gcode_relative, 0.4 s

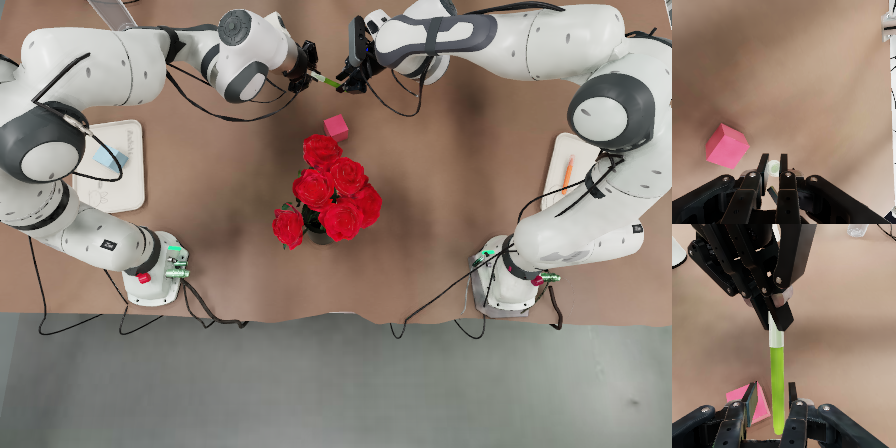R 468 -22 194, -2 64 -77, 100 3 0, 35. L 470 51 228, 32 -38 -87, 80 -38 46, 15. Camera -158 -11 1122, 23 0 -97, 1 -100 0

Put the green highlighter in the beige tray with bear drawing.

T1 G91 G1 X0.1 Y7.4 Z-8.8 A0.0 B0.0 C0.0 S35.8
T2 G91 G1 X0.0 Y0.0 Z0.0 A0.0 B0.0 C0.0 S0.0
